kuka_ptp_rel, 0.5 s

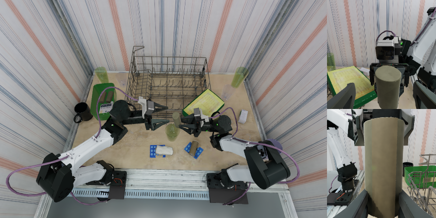R joints 24 77 21 73 -66 18, 198 -51 261, -1 99 13, 100 1 -2, 29. L joints -35 63 40 28 50 -4, 202 9 331, 10 -99 3, -99 -10 2, 62. Camera -165 10 952, 54 1 -84, 2 -100 0

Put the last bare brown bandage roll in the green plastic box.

R: GRIP(18.6)
L: PTP_REL {A1 -3.47, A2 5.46, A3 0.13, A4 5.50, A5 -0.61, A6 0.01}
L: GRIP(61.7)
